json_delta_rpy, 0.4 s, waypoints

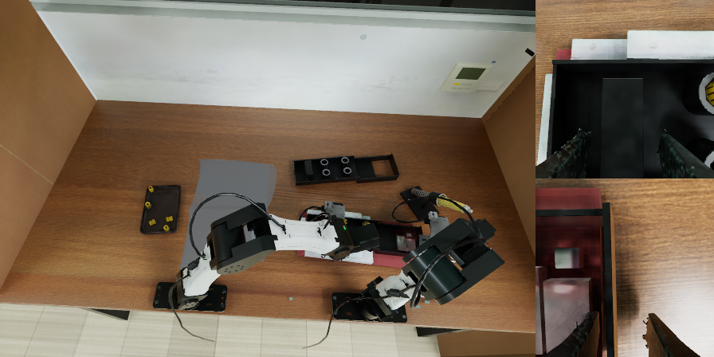R 185 -443 29, 35 -5 -94, -8 -100 2, 29. L 205 -130 71, 57 -1 -82, -6 -100 -3, 45. Camera -145 38 925, 52 1 -85, 5 -100 2

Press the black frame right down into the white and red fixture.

{"right": {"position": {"x": 4.7, "y": 5.3, "z": 45.0}, "rotation": {"roll": 1.1, "pitch": -1.8, "yaw": 1.1}, "grip": 0.32}, "left": {"position": {"x": 5.5, "y": -9.7, "z": 35.0}, "rotation": {"roll": -0.4, "pitch": 0.8, "yaw": 0.4}}}
